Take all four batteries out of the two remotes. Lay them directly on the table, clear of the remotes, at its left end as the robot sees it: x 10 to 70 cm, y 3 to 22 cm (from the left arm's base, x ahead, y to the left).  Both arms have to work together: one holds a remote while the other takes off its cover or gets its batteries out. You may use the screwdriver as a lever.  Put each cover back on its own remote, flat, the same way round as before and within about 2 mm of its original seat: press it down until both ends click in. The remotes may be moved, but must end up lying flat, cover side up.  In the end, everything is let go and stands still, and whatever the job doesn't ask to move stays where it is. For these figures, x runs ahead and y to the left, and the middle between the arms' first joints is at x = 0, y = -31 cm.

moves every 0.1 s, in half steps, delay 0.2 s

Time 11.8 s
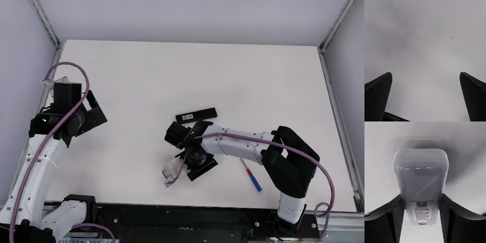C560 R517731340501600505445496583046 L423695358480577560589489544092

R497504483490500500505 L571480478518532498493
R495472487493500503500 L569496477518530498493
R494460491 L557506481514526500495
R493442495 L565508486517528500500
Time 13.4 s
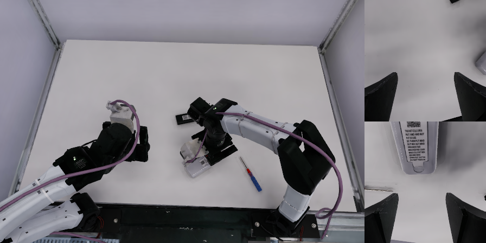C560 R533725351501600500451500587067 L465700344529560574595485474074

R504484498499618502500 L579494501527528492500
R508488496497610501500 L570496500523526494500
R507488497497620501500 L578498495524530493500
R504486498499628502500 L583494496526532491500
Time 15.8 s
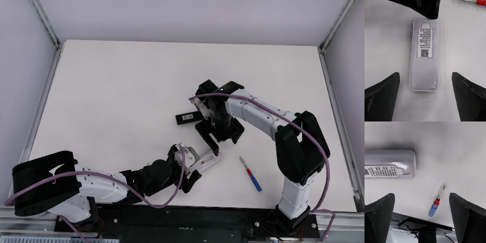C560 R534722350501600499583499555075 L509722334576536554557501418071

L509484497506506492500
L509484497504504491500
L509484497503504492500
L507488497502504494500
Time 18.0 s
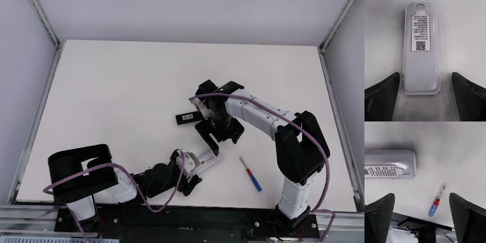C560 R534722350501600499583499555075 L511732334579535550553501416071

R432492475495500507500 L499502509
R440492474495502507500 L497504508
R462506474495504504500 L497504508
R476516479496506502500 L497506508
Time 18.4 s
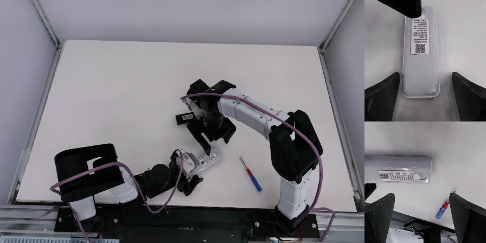C560 R526721349498600499582503557075 L511732334580532551553501415071

R484522482 L495506507
R488526482 L495504507
R490524483 L495504507
R491528484 L498504503
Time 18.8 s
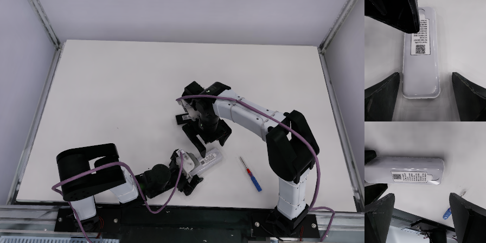C560 R523721348497600497583504556075 L511732335580531551554501416071

R489528485 L497504501
R489532485 L498504499
R489530485 L498504499
R490524486 L498504499499500502460
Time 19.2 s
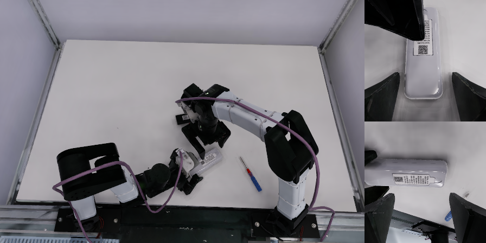C560 R522723347497600497583504556075 L511732335580531552554501416071

R492518490 L498504499499500502460
R492514490 L498504499499500502470
R495514489 L498504499499500502485
R495514489 L498504499499500502485
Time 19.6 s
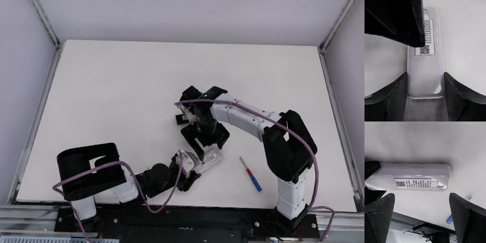C560 R521724346497600497583504556075 L511732335580531552554501416046

R495512489 L498504499499500502485
R497508493 L498502499
R497504498
hold
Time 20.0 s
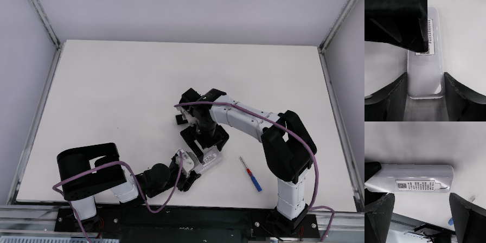C560 R521726345497600497583505555075 L511732335580531552554501416047

hold
hold
hold
R501506496500496500500
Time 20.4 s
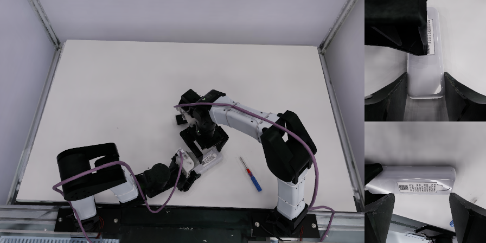C560 R521727345496600497584505555075 L511732335580531552554501416047

R500512490500492500500
R500512490500492500500
R497512493500494500500
R496510499
R496512502
R498514499
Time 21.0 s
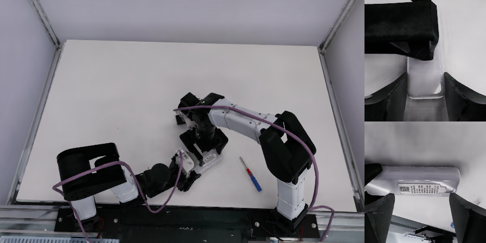C560 R521728343497600496583505556075 L511732335580531552554501416047

R498516499
R499518497498496499500
R499514497
R499510497
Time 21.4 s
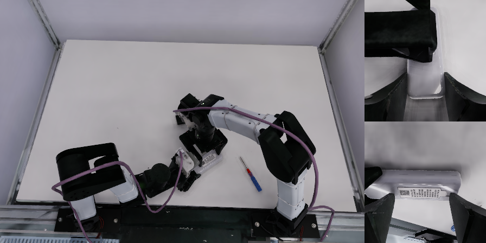C560 R520730343497600497583505556075 L511732335580532552554501416047

R501508498
R499508497
R499508497
R501508498
R500508500
R500508500
R500508500
R500508500
R500508500
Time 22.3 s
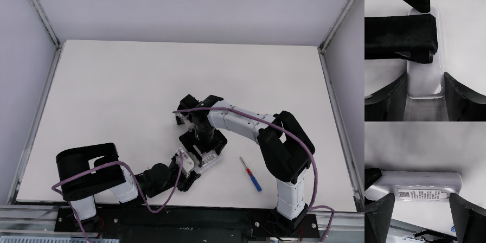C560 R520730343497600497582505557075 L511732335580532552554501416047

R500508500
R500508500
R499512497498498499495
R498516496499498497495
R496516495499498497491
R493516493499500497494
R498516496501500496493
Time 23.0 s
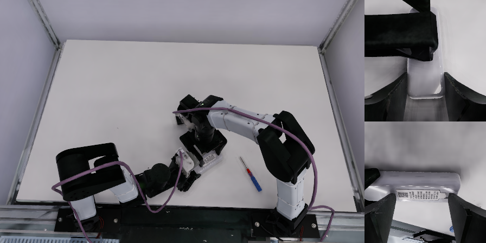C560 R521731343498600497582503557071 L511732335580532552554501416047

R503516499503500492495
R503516499504502491494
R504514501503502488495
R504514501503502488494
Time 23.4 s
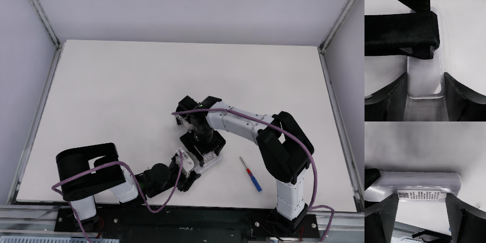C560 R520731343499600498581502558065 L511732335580532552554501416047

R504512501505502486494
R504512501506502485490
R504512501507504486490
R502512501509504484493
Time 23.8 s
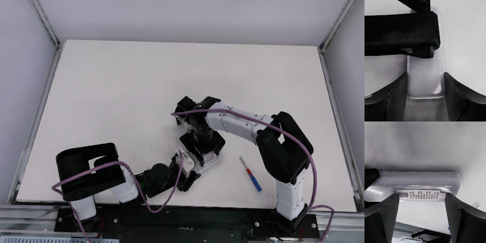C560 R521730343501600500581499559062 L511732335580532552554501416047

R502512501509504484495
R502512501509506484494
R502512501509506484494
R502512501507506486504
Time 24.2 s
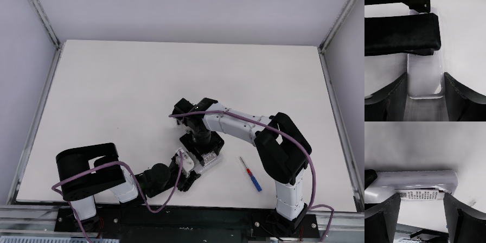C560 R521730343506600503580493559059 L511732335580532552554501416047

R503512502506506487500
R500500500502506494514
R496488499499506502512
R496482499495506507511
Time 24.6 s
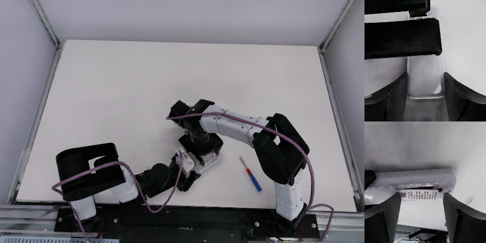C560 R521730344510599506579488560059 L511732335580532552554501416047

R492478497492506512500
R491450499488506518500
R492424497484506523500
R489424498489550524492
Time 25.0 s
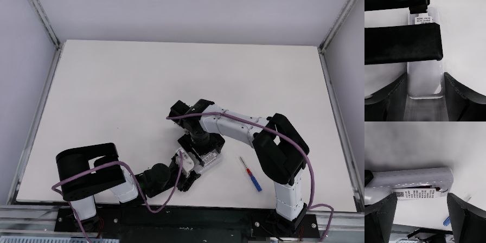C560 R522729344511599507579487560069 L511732335580532552554501416047

R496432502496594517491
R504446501502634508484
R506450502504656505490
R506454502505666503483
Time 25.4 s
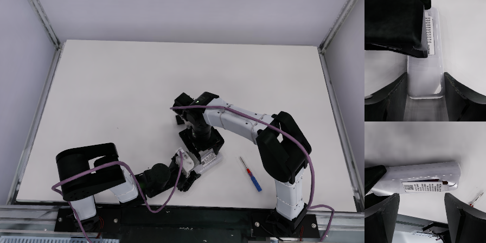C560 R519726343503600498590498543061 L511732335580532552554501416047

R507458500506672502489
R507462505506674502483
R503464509507676500490
R512462518509632504493
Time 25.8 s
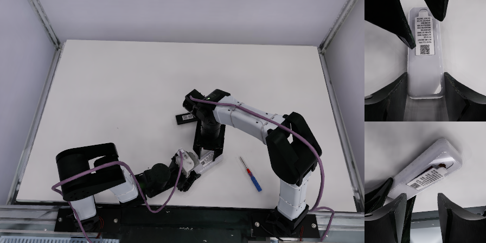C560 R519725342502600497596497473042 L511732335580532552554501416047

R521462526514590507500
R524464529513550509500
R517474521513530506500
R506480516511518505500
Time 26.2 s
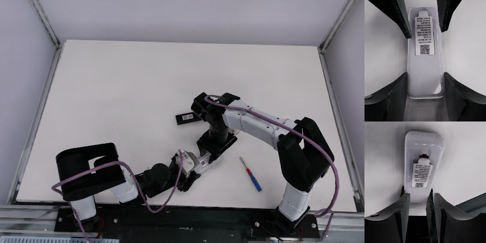C560 R521724342502600497566497425034 L511732335580532552554501416047

R502488508509512504500
R503490507508510503500
R501490506508510503500
R499490504508508503500
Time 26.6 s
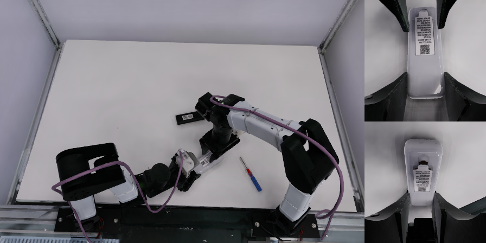C560 R521725343500600499561499421034 L511732335580532552554501416047

R499488504508508503500
R501484506506506502500
R503478507506506502500
R503476507506506502500
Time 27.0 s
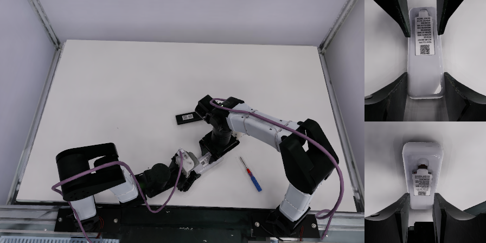C560 R521727342500600499560500420034 L511732335580532552554501416047

R504478505506506502500
R504478505506506502500
R504478505506506502500
R504480505504504501500
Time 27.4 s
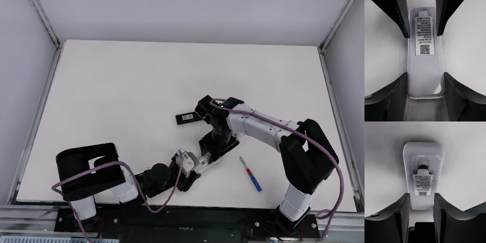C560 R521727342500600500559500419034 L511732335580532552554501416047

R505486503
R505494503
R506498502
R505498503
